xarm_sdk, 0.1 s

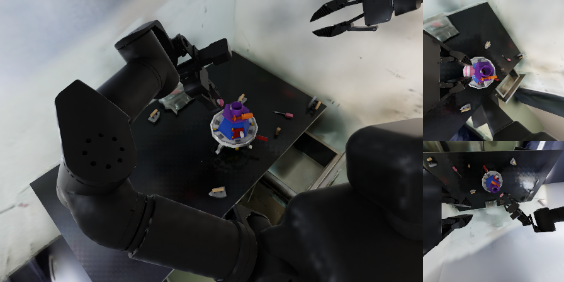R 442 -39 463, 51 61 -61, 62 23 75, 21. L 455 200 234, 2 -51 -86, -98 15 -11, 32. Camera -29 326 767, 54 -12 -83, -21 -98 1
right.set_servo_cartesian([442.2, -39.4, 463.4, 129.0, -15.0, 128.5])
right.set_gripper_position(187)
left.set_servo_cartesian([454.9, 200.2, 233.5, -173.0, -29.8, -102.0])
left.set_gripper_position(285)

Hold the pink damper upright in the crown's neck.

right.set_servo_cartesian([461.2, -36.5, 467.6, 128.2, -10.0, 131.1])
right.set_gripper_position(191)
left.set_servo_cartesian([473.3, 177.0, 233.1, -173.7, -32.7, -99.7])
left.set_gripper_position(0)
